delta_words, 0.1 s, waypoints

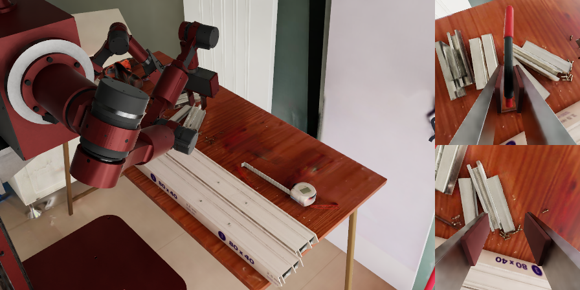R -63 777 1214, 9 98 20, 86 2 -51, 41. L -156 780 1310, 53 83 17, 31 -1 -95, 11. Camera 873, 0 62 79, 100 0 0

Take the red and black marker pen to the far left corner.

R left 14 down 14 away 17 tipaway 2 ccw 18 tipright 2 L left 33 up 2 away 120 ccw 13 close 11
